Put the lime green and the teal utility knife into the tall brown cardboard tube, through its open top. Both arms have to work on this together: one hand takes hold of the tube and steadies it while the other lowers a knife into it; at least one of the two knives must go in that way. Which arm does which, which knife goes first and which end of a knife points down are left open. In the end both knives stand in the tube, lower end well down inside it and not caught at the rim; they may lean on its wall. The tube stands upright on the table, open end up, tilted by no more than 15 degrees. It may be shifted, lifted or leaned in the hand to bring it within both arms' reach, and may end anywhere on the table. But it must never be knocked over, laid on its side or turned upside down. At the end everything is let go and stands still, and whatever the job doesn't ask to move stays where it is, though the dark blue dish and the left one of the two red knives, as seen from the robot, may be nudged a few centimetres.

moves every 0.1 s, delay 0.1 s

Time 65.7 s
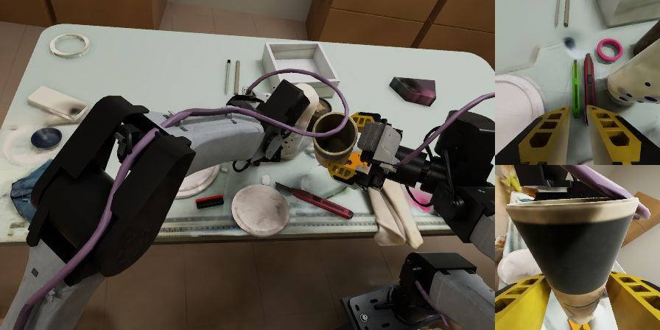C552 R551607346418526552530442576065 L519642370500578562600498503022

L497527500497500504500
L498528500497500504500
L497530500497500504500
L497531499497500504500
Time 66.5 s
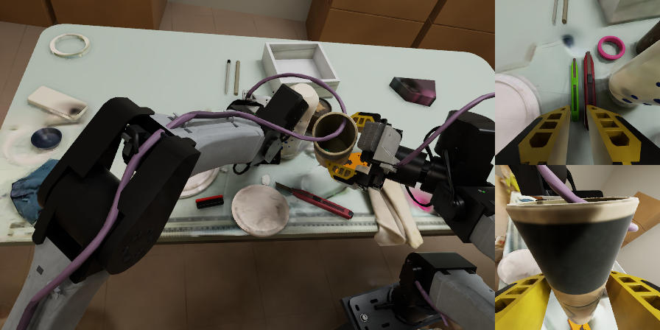C552 R551607346418526552530442576065 L519644371500578563600498503022

L496525498496500504500
L496525498497500504500
L496525498496500504500
L496522498497500504500
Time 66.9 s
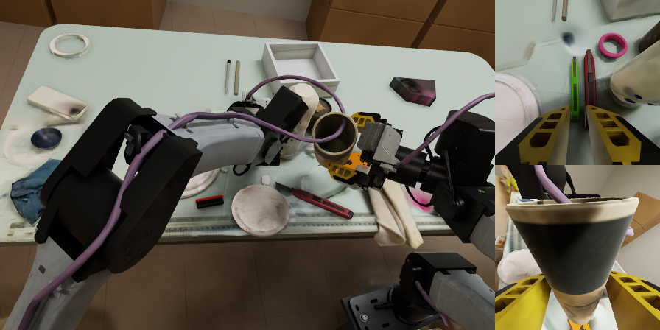C552 R551607346418526552530442576065 L519646371499578562600499503022

L497513498498500503500
L496512497497500503500
L496512496496500503500
L496512495496501503500
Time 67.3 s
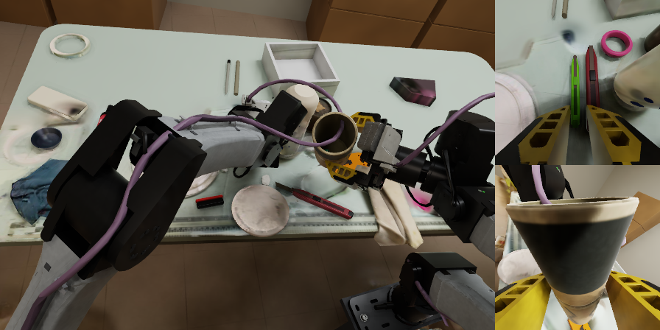C552 R551607346418526552530442576065 L519648372498578563600499504022

L496511494496501502500
L496512493496501502500
L496511493496501502500
L498506495496501502500
L499501497496501502500
L498497496496501502500
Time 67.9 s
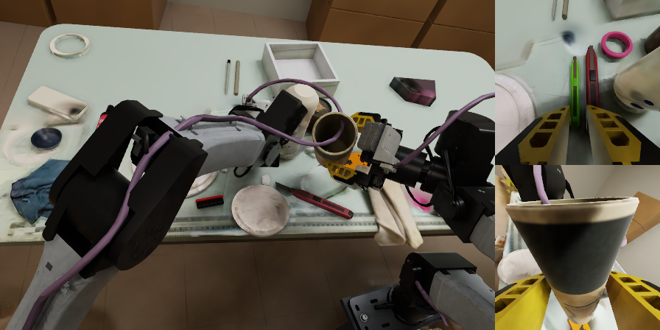C552 R551607346418526552530442576065 L519648372498578563600499504022

L497494496496501502500
L493494495497501501500
L491495494
L491495494
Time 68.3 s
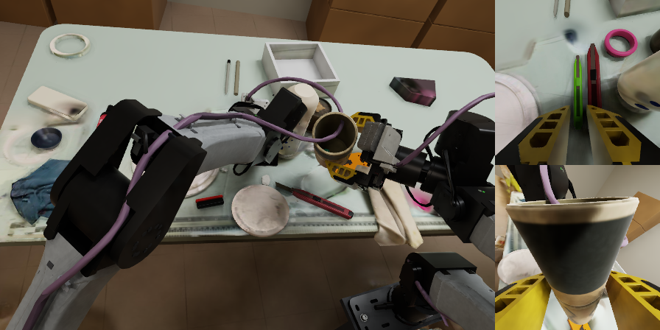C552 R551607346418526552530442576065 L517648372496579561600501504022

L491496493
L495497493
L496499493
L497501493
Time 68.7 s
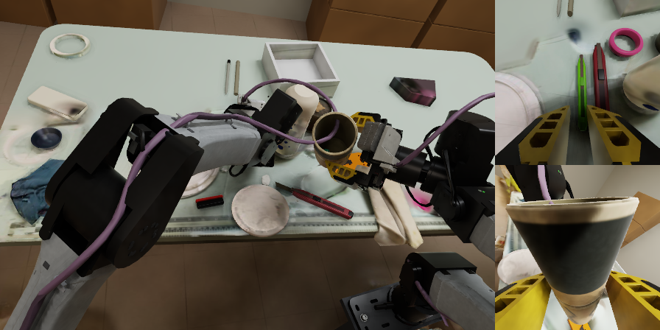C552 R551607346418526552530442576065 L516648372496578562600501504022

L497504493497501500500
L500505493497501500500
L502506492497501500500
L505507492497501500500
L507507493497501500500
L507508493497501500500
L506508494497501500500
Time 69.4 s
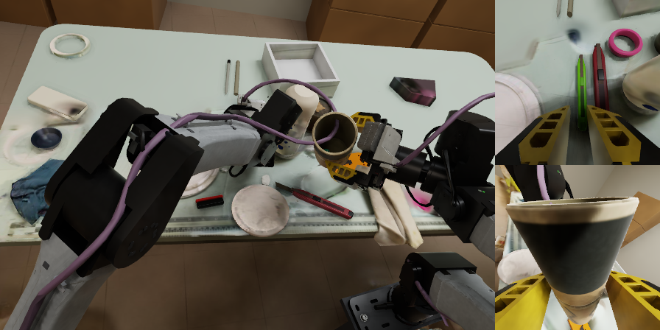C552 R551607346418526552530442576065 L516649372497578563600501504022

L505508493497501500500
L506507492497501500500
L506507492496501500500
L506507492496502500500
